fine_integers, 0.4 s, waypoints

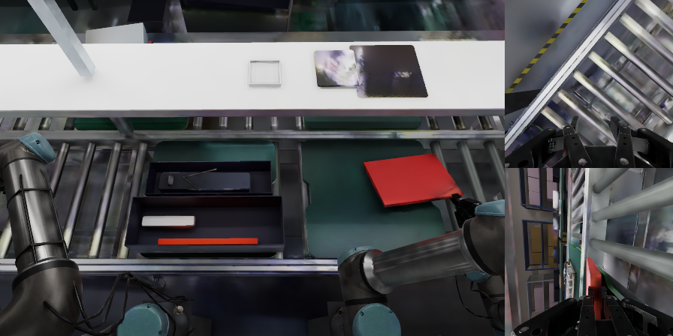R 413 -689 73, 92 18 -34, -33 -6 -94, 13. L 350 680 266, 0 0 -100, 77 64 0, 54. Camera -6 0 1153, 45 2 -89, 1 -100 -2
41316,-68917,7303,-15623,12949,-9055,1267,34976,68002,26631,13301,28456,3,5426

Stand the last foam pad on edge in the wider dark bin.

41314,-68922,10554,-15630,12949,-9062,36,34978,68000,26632,13294,28460,4,5427
